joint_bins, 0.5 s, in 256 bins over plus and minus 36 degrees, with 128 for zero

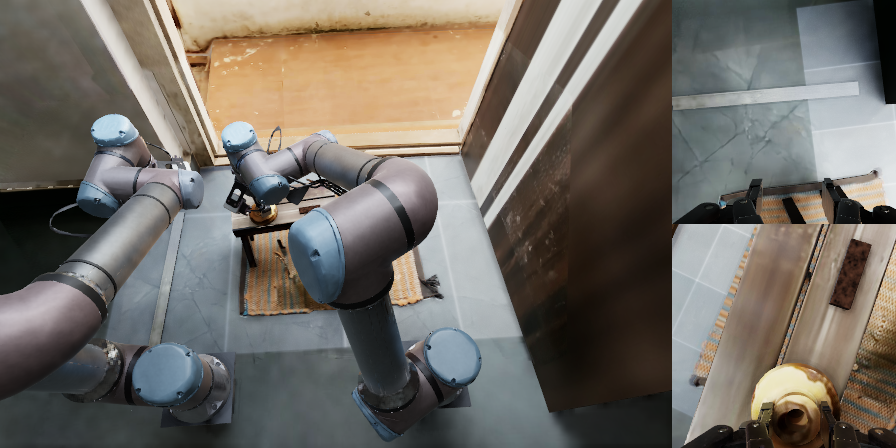R joints 120 -63 99 -126 -91 -84, 466 136 59, 1 0 -100, -91 -42 -1, 40. L joints 83 -95 124 -119 -89 91, 419 362 142, 0 0 -100, 99 -14 0, 52. Camera -153 -41 1055, 49 -3 -87, -6 -100 0

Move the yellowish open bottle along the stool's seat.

128 128 128 128 128 128 68 128 128 128 128 128 128 151
